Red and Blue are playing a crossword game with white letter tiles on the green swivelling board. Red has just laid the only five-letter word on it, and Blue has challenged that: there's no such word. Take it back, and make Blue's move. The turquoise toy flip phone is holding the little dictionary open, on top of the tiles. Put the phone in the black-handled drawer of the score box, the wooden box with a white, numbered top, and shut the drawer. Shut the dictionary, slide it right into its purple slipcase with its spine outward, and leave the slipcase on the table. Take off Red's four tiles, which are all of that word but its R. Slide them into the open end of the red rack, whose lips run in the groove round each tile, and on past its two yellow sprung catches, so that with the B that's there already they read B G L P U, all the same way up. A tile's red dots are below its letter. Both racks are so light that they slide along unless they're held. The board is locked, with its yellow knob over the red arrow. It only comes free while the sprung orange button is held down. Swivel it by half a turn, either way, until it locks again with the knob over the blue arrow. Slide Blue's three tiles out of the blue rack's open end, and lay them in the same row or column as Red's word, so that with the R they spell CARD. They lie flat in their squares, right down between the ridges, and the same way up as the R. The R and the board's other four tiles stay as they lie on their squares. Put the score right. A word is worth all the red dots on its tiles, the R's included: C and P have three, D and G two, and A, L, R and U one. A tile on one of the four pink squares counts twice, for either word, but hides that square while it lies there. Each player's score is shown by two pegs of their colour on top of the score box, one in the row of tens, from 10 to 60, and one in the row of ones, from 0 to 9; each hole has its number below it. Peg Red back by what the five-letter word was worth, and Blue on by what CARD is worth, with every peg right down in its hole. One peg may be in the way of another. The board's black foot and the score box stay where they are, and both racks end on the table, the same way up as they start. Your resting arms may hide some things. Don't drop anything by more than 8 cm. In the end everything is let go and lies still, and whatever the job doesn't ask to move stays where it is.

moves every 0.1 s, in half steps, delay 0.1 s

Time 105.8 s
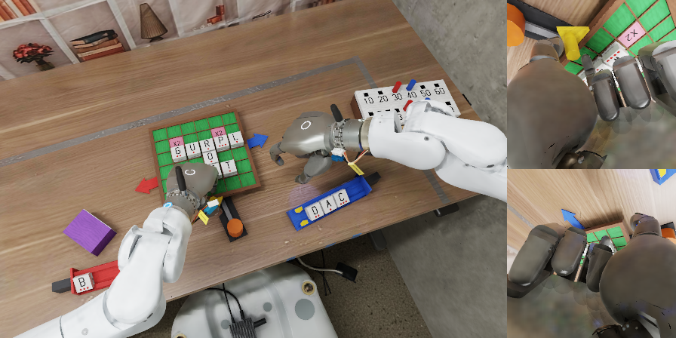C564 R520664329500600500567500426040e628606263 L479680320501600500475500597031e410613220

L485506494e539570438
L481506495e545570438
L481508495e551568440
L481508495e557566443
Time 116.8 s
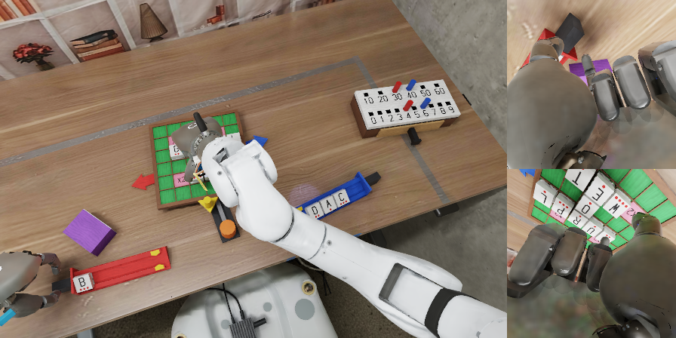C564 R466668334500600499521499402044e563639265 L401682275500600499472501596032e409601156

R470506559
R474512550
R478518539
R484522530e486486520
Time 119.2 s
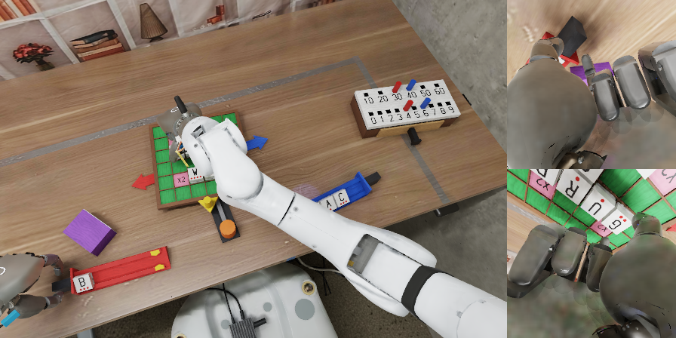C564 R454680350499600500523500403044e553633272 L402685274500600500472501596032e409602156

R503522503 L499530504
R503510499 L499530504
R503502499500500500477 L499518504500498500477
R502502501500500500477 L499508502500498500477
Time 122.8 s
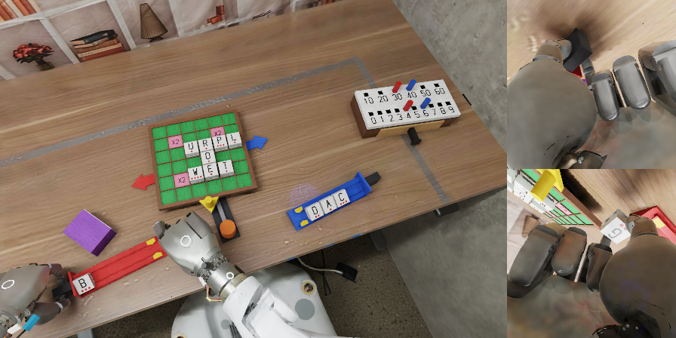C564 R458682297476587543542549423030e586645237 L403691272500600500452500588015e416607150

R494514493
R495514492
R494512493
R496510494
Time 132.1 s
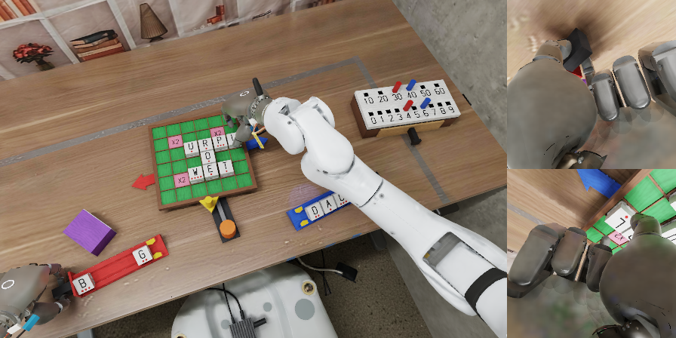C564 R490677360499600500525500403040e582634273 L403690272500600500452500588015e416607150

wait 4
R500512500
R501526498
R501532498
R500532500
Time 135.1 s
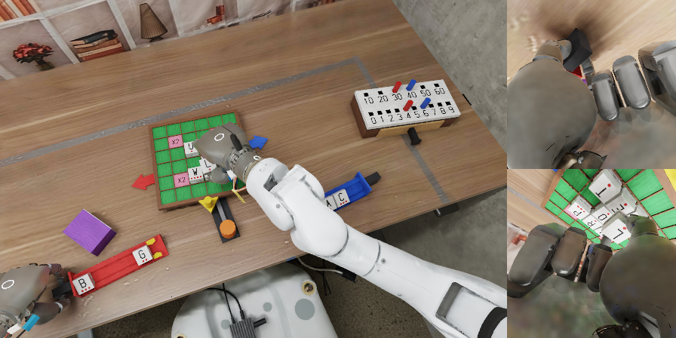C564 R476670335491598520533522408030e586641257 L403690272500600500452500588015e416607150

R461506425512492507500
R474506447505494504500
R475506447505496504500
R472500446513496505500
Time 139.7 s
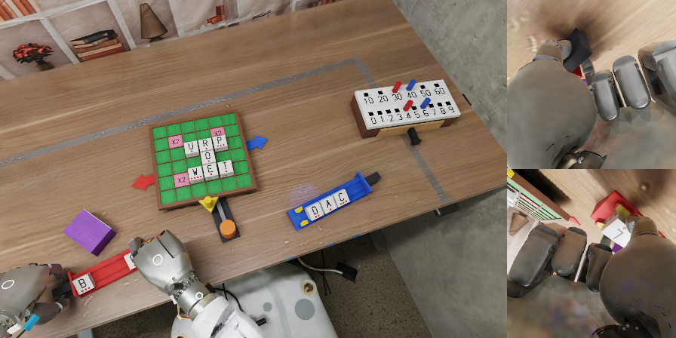C564 R444688290476587544540550423030e571647229 L403691272500600500452500588015e416607150

R487500490
R486498492
R491498495500500500514
R496498499500500500514
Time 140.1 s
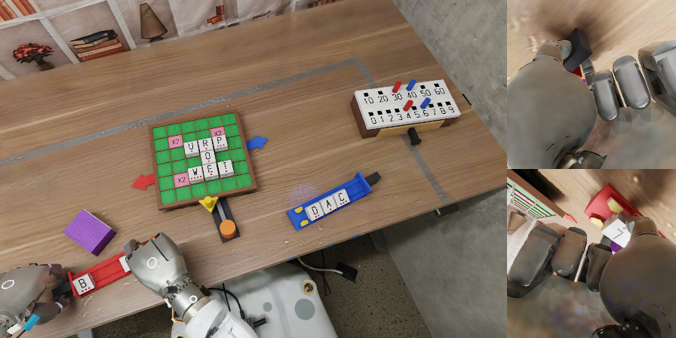C564 R442688289476587544540550423031e569647229 L403691272500600500452500588015e416607150

R498500499500500500509
hold
hold
hold
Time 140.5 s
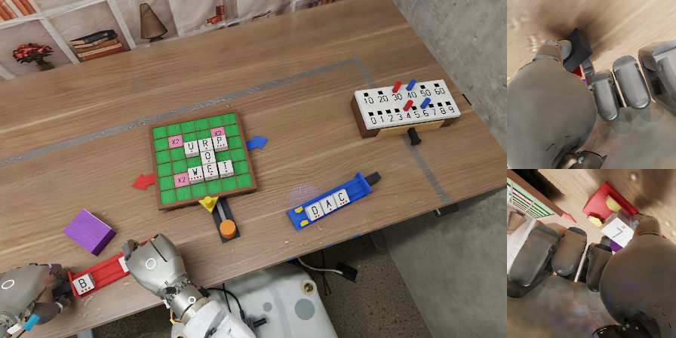C564 R442688289476587543540550423040e569647229 L403691272500600500452500588015e416607150

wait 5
R499470497
R498440495498502499500
R501404513492504499500
R507390531487506499500
R519414557489506500500
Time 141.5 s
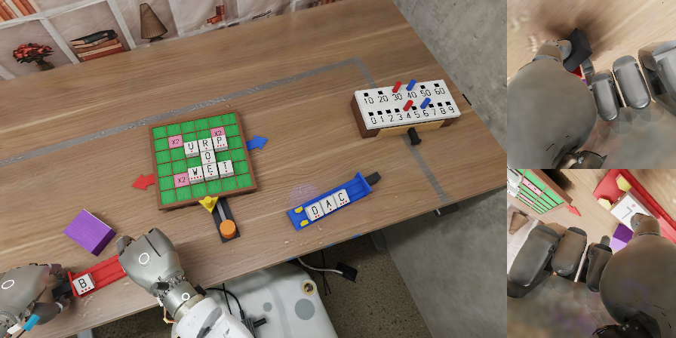C564 R442677289479590539540544420040e569647230 L403691272500600500452500588015e416607150

R531454568490506498500
R543482572491506495500
R531482557494506498500
R532486555494506498500
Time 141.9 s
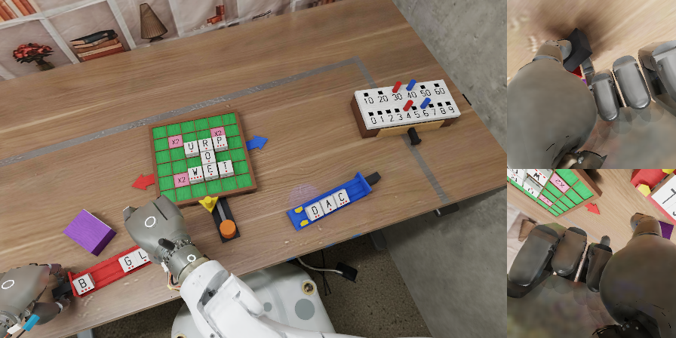C564 R448669300482593533538537415040e570647238 L403691272500600500452500588015e416607150

R537494559493504497500
R545494573493506495500
R533492558497506497500
R531490557494504498500
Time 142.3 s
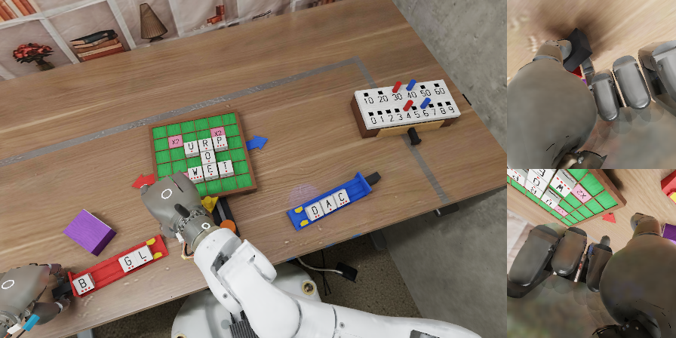C564 R455668312486595528535531412040e573646244 L403691272500600500452500588015e416607150

R534496561493504497500
R544492579493508495500
R533492560494506498500
R533494560496504499500
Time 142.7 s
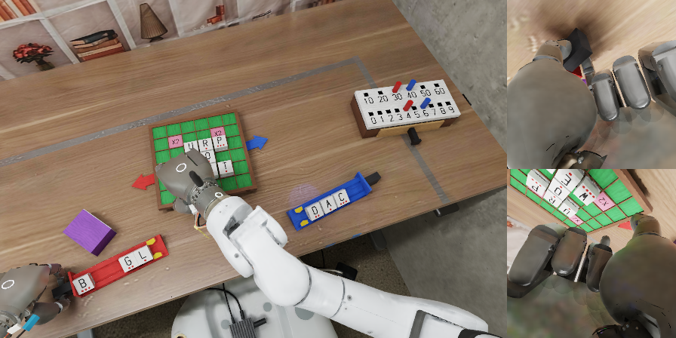C564 R460668321488597522534525409040e574645250 L403691272500600500452500588015e416607150

R536498563493504495500
R546496576493506495500
R533492560497506497500
R534496561495506496500
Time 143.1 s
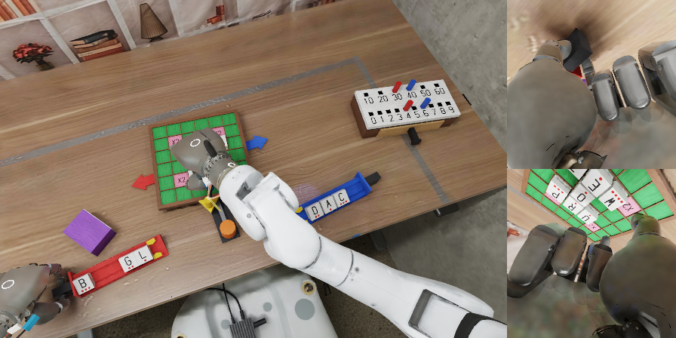C564 R467667333491598518532520407040e576642257 L403691272500600500452500588015e416607150

R534502561491504496500
R545498578491506495500
R536496561495506496500
R534502556495506496500
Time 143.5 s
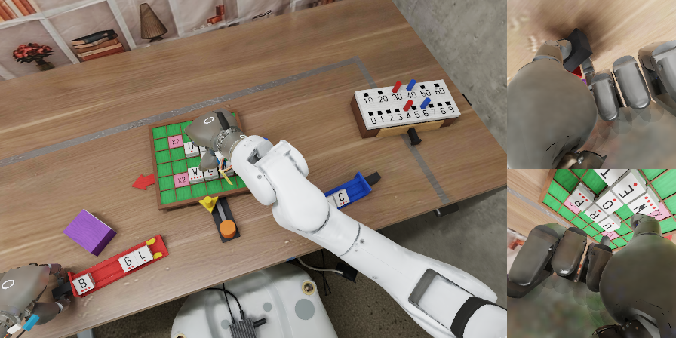C564 R473668342494599512530513406040e576640262 L403691272500600500452500588015e416607150

R534512552491506496500
R537514555491508495500
R531508548493506495500
R521504530494502498500
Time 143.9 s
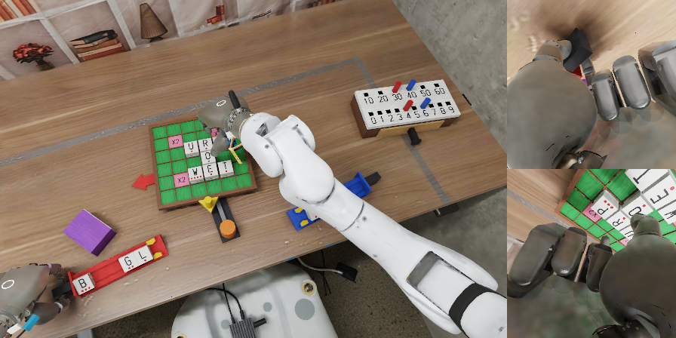C564 R478671351496600506527506404040e576638267 L403691272500600500452500588015e416607150

R515510523496502499500
R509518516497504497500
R505520510
R500516506496502499500
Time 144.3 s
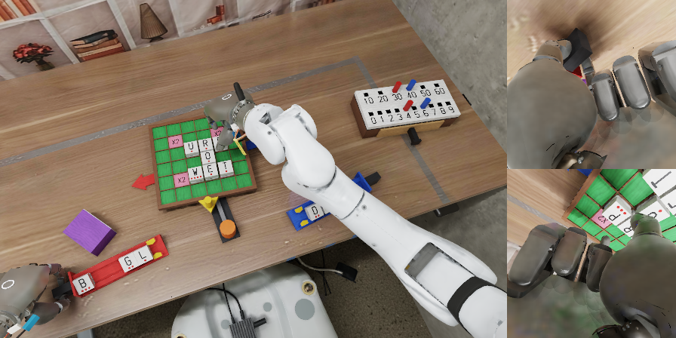C564 R481673355498600503525503403040e575637269 L403691272500600500452500588015e416607150

R502514507
R502514507
R502514507498500499500
R502512505496502499500
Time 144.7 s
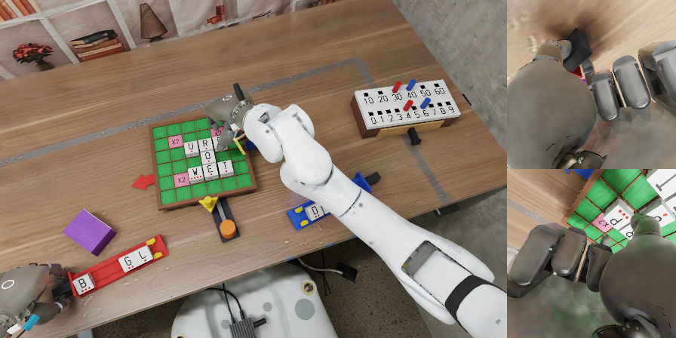C564 R481676356499600501524501403040e574636270 L403690272500600500452500588015e416607150

R500504504
hold
hold
hold
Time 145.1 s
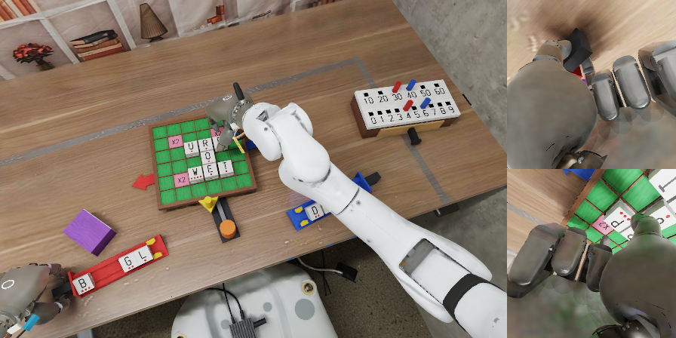C564 R481677357499600500524500403040e573636270 L403690272500600500452500588015e416607150

hold
R503514499
R503528497
R501536496
R499536497
R497520497498498499481
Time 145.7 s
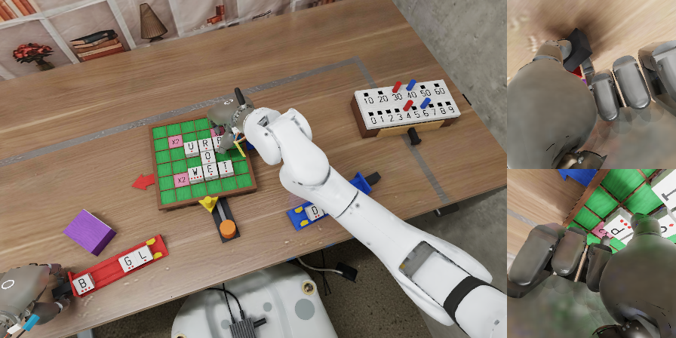C564 R481681357499600500523500403040e573637270 L403690272500600500452500588015e416607150

R499508497498498499481
R499502497500500500492
R501502498500500500495
R499500497500500500495
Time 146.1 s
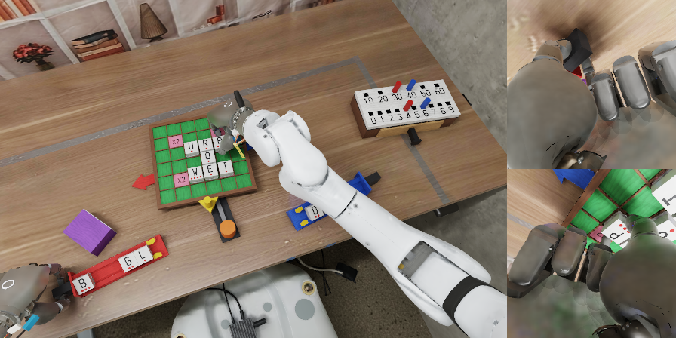C564 R481683357499600500524500403030e573637269 L403690272500600500452500588015e416607150

R499500497500500500495
R497492501500500500505
R497484503
R495466502
R493452502
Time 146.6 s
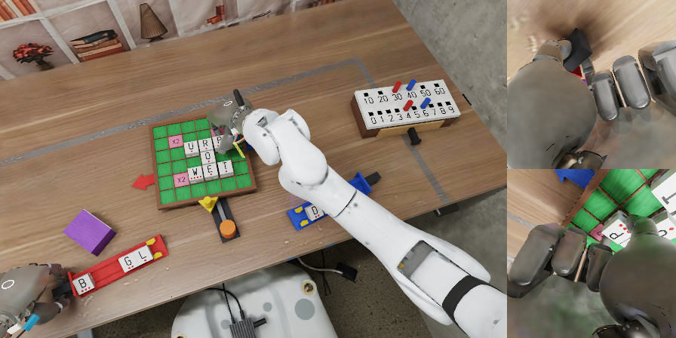C564 R481682357500600499524499403030e573637270 L403690272500600500452500588015e416607150

R486436482509496504500
R481430460515494506500
R476460435517492507500
R475490426514492508500
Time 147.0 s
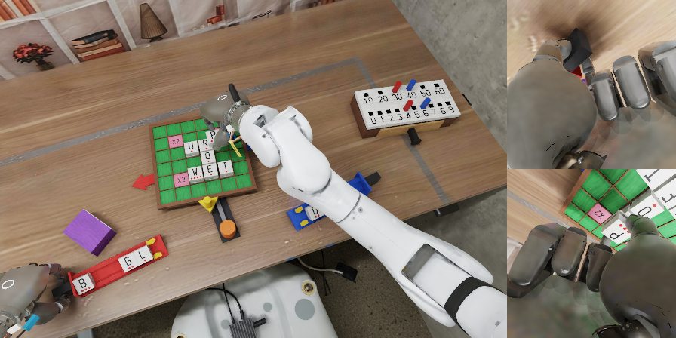C564 R478670352497600506526507404030e575637268 L403690272500600500452500588015e416607150

R476508418512490507500
R485508440509494504500
R482508441509494504500
R477504437513494505500
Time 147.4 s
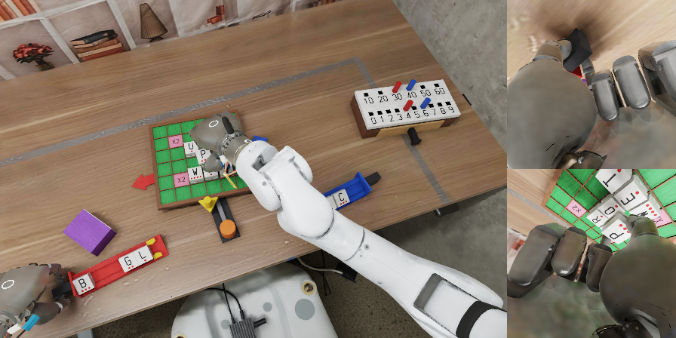C564 R474670340493599515530516406030e578641259 L403690272500600500452500588015e416607150

R472508423515492506500
R480510441509494504500
R480510441509492504500
R478502440513492505500
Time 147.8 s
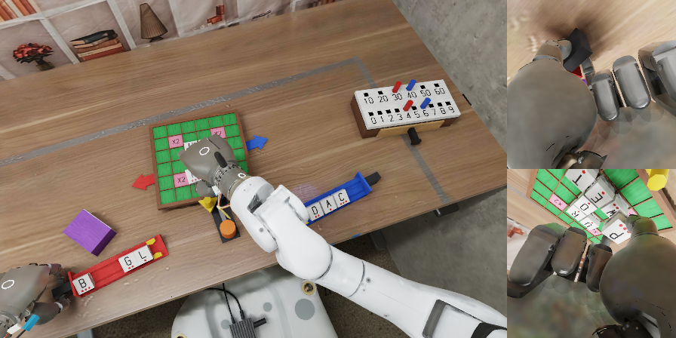C564 R469670328489597524534526409030e581644251 L403690272500600500452500588015e416607150

R471508425512492507500
R481510443509494505500
R479510443509494504500
R478504440513494505500
